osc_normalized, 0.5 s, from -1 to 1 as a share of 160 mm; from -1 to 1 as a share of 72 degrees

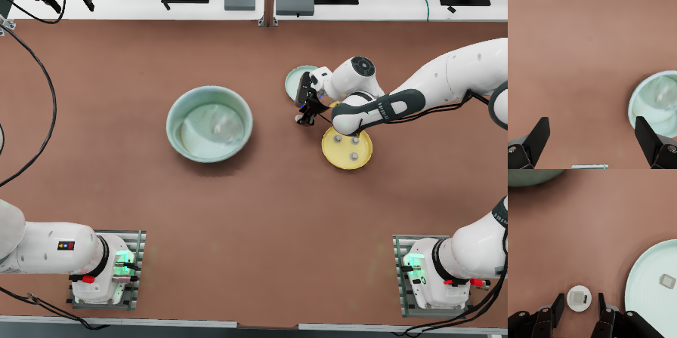R 513 -129 27, 9 35 -93, 97 -23 1, 47. L 612 523 417, 3 -5 -100, 1 -100 5, 89. Camera -55 37 1038, 33 1 -94, 1 -100 -1

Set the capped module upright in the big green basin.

[0.001, -0.003, -0.032, -0.003, 0.003, -0.004, -0.06, 0.000, 0.000, 0.000, 0.000, 0.000, 0.000, -1.00]
